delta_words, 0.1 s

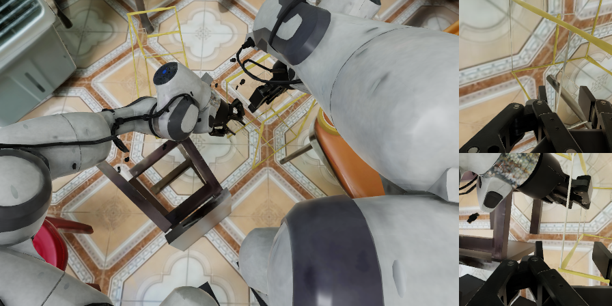R 79 651 398, -41 91 -6, 70 36 62, 56. L 25 852 434, 50 87 3, 70 -42 57, 39. Camera 1058, 0 93 37, 100 0 0

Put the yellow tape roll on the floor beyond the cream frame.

R right 29 up 36 near 3 tipaway 3 ccw 13 tipright 1 open 1 L left 30 up 35 near 21 cw 1 open 1
